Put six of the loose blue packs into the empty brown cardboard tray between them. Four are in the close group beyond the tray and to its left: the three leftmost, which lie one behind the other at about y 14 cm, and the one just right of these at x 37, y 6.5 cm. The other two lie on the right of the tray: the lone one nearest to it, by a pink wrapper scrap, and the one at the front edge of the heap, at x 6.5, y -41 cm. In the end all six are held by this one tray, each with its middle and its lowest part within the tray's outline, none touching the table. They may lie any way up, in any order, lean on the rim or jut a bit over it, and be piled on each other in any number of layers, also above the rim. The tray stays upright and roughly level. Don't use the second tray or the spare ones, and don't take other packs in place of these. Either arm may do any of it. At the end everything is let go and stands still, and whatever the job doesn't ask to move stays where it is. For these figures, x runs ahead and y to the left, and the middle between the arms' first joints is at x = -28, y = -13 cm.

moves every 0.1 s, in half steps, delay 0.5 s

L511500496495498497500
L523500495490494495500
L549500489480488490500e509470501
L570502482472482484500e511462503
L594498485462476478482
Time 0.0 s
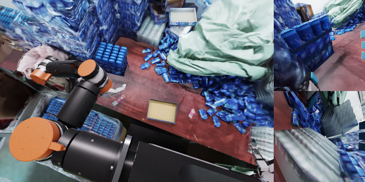C571 R665700254523561576409540495141e674694170 L446712350531537588594500467144e450643326

L608500485454470479482
L607498494455468483491
L602498499456468487489e522458495
L597496516461464489485e515442500
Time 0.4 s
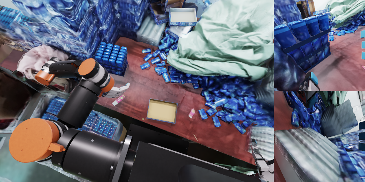C571 R665700254523561576409540495141e674694170 L455713348526548584597489477144e453640326

L595488529462462491490
L589490543463458497483
L585492557466452500488
L574492569473446502484e496420499
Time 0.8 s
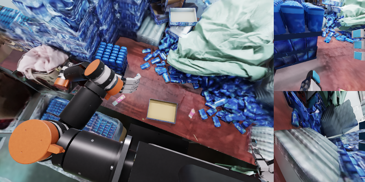C571 R665700254523561576409540495141e674694170 L477714346514573567596474509108e460636323

L564488576478444505489e485418500
L550490572482444503486
L542492568489444504491
L529500554492446502488e494468500
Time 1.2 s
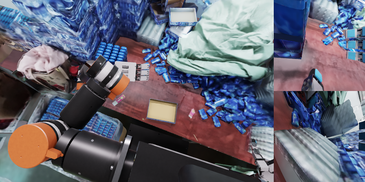C571 R665700254523561576409540495141e674694170 L496713356496589545586480548081e463624322

L523502541496450499493e493482504
L516508531495450497490
L514510523496452495494
L511516513500448492500e502526512
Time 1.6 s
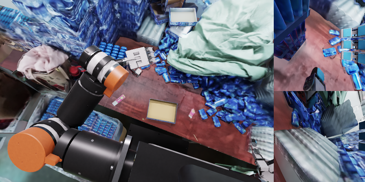C571 R665700254523561576409540495141e674694170 L506712373476593526557491582056e463612321

L506522506499442490500e499542517
L504530492498440486500
L501534483499440484500
L502532479500450485500e504576511
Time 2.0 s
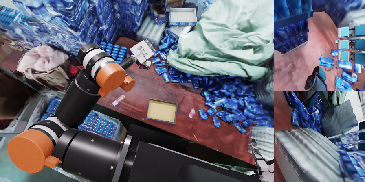C571 R665700254523561576409540495141e674694170 L509713381469594514521493597041e464611321

L502528479500458485500e499572509
L499522484499472490500
L500516487498486494500
L501506496499494498500e492522507
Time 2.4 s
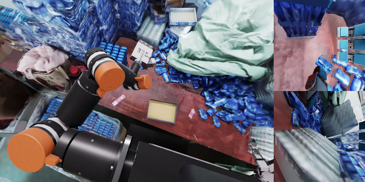C571 R665700254523561576409540495141e674694170 L509718381474597502475492597041e466621323

Le488514508
hold
hold
hold
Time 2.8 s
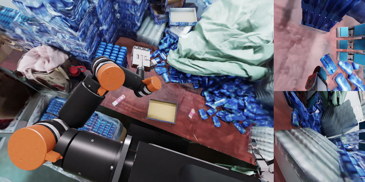C571 R665700254523561576409540495141e674694170 L509722378482598497454495589042e466632324

hold
hold
L501506510502502499500
L502512520502506499500
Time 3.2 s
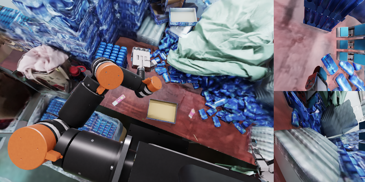C571 R665700254523561576409540495141e674694170 L509723378482598496454495588042e465634324

L501520516e471534515
L500524513e467544517
L499526504
L500520500
L499516498e481528506
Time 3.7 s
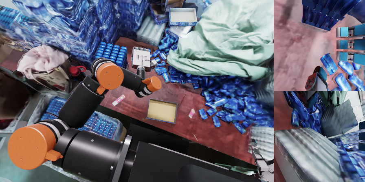C571 R665700254523561576409540495141e674694170 L510724380482598497456494590042e464636325

L499514498e475530508
L499512498
L500508500
L500504500
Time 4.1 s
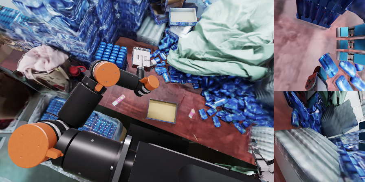C571 R665700254523561576409540495141e674694170 L510728381482598497456494590042e460642326

L500504500e487512504
Le487512504
hold
hold
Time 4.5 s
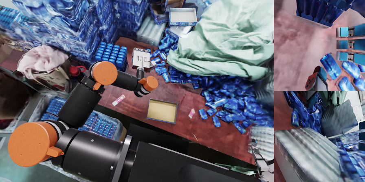C571 R665700254523561576409540495141e674694170 L510730381483598497456494590042e458647327

hold
hold
L500502500
L500504500
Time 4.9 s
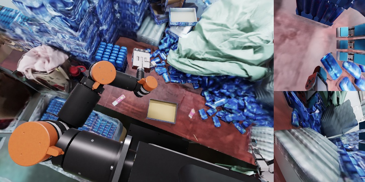C571 R665700254523561576409540495141e674694170 L510731381482598497456494590042e457648327

L500504500
L500504500
L500504500
L500504500
L500506500e490510503
L500506500e490510503
L499506498
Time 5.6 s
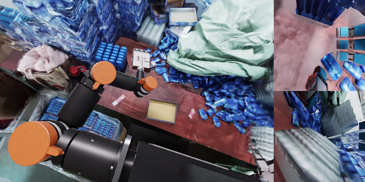C571 R665700254523561576409540495141e674694170 L510732381482598497456494590042e457649327

L500500500
hold
hold
L500498500
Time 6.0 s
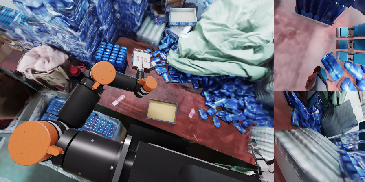C571 R665700254523561576409540495141e674694170 L510732382483598498456494590042e457650327

L503496501
hold
hold
hold
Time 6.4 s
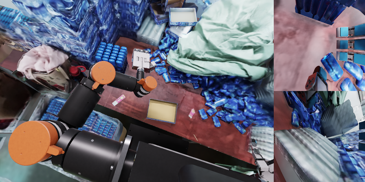C571 R665700254523561576409540495141e674694170 L510732381482598498456494590042e456651327

hold
L497498499500502500493
L494498500500502500493
L495500504500500500494
L497504505
L499502503500500500486
L500500500500500500489
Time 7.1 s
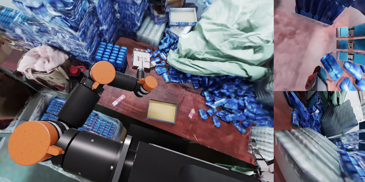C571 R665700254523561576409540495141e674694170 L510732381482598497457494590039e456650327

L500498500
L500496500
L498482501
L498468501
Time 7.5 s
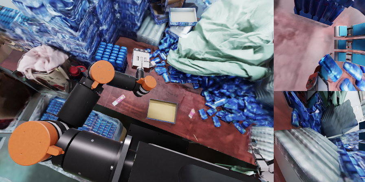C571 R665700254523561576409540495141e674694170 L510732382482598497457495590019e456650327

L501460502
L501456502
L500464500
L500476500
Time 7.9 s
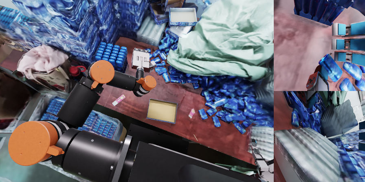C571 R665700254523561576409540495141e674694170 L509731382482598497457495590019e455648328

L500490500
hold
hold
hold
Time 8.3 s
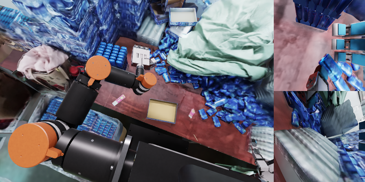C571 R665700254523561576409540495141e674694170 L509722382482598497457495590019e454643330

L503498495497506503500
L503498491495512504500
L507494481492524507500
L510494472487534511500
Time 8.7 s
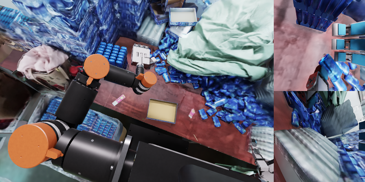C571 R665700254523561576409540495141e674694170 L509721382482598498457494590019e453640330

L513490462483546512500e468426512
L514488452479554513500e465416509
L512484450481558514500
L515484447482558510500
L517486442486558509500
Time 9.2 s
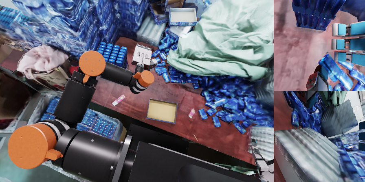C571 R665700254523561576409540495141e674694170 L511721377476597494474500596019e449634332

L516486438487560506500
L517488434491562505500
L519488433495562504500e482482497
L519490427496562501500
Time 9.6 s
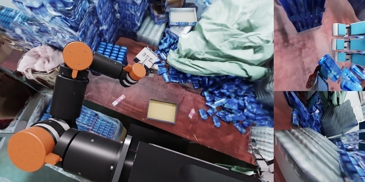C571 R665700254523561576409540495141e674694170 L515719365464593493517515597019e441620334

L518490425500562500500
L519494421501564497500
L520496416503564495500
L519498412502562493500
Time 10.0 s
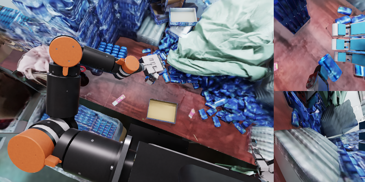C571 R665700254523561576409540495141e674694170 L520716350459591505560523577019e434614334

L518500410502562493500
L515502409501562491500
L512504406501562491500
L509512415500556492500
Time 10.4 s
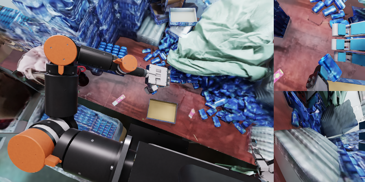C571 R665700254523561576409540495141e674694170 L524715332468591525589521540019e432618335

L508520424500552492500
L505536455499530496500e541524491
L503548482500510500500e533514492
L498540494
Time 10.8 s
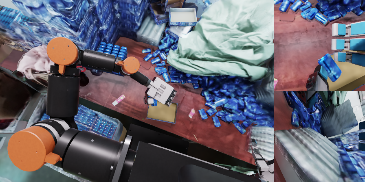C571 R665700254523561576409540495141e674694170 L527715312489592538599515493019e434628336

L499528496
L498518501
L498512501e515490495
L500506500e516486497
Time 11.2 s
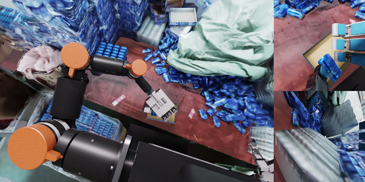C571 R665700254523561576409540495141e674694170 L528722302502592539595511469019e440635335

hold
hold
hold
L500498500500500500517
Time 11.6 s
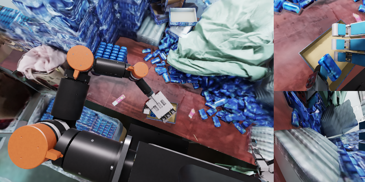C571 R665700254523561576409540495141e674694170 L528726302502592539594511469019e442637334

L499496498500500500517
L500494500500500500513
L500492500500500500508
L500482500e510470497
L500474500e510460497
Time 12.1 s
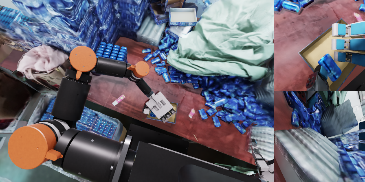C571 R665700254523561576409540495141e674694170 L528726302501592539594512469026e443636334

L495458525504488499508
L491444545505476496508
L481450579511458496522
L473464607515442495520e426444504
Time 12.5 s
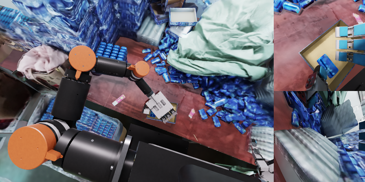C571 R665700254523561576409540495141e674694170 L528724302502592539594511469037e443633334

L466466618518442497529
L461468617516442499522
L462470619519444500530
L459474618520448502521
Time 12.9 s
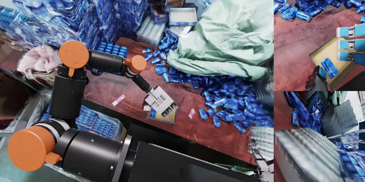C571 R665700254523561576409540495141e674694170 L526715312495590543599511488054e436622335

L466484620524448503529
L475494621528446504522
L495514611532448502515
L513532603534450502507
